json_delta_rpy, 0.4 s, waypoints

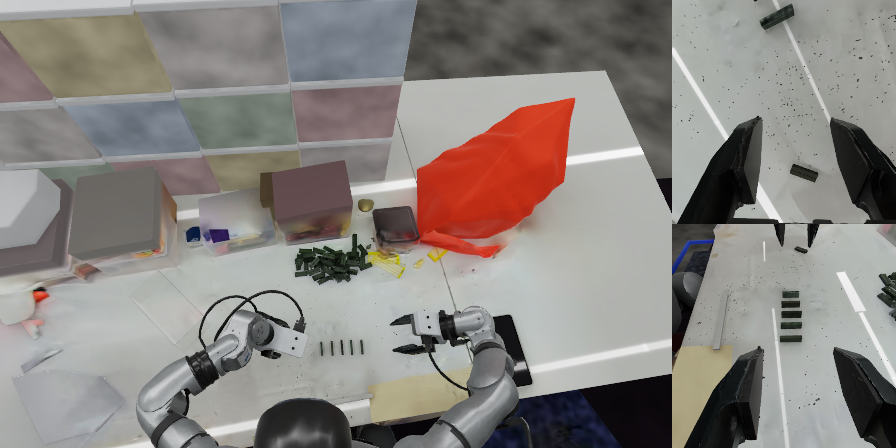R 250 -164 95, -2 88 -47, 100 2 -2, 49. L 258 87 60, 1 -28 -96, -94 34 -11, 49. Camera 57 -29 1046, 45 -2 -90, -5 -100 -1

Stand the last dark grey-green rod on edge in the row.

{"right": {"position": {"x": 0.0, "y": 0.1, "z": -0.1}, "grip": 0.63}, "left": {"position": {"x": 12.1, "y": 58.0, "z": -12.9}, "rotation": {"roll": 33.8, "pitch": -7.7, "yaw": -13.7}, "grip": 0.62}}
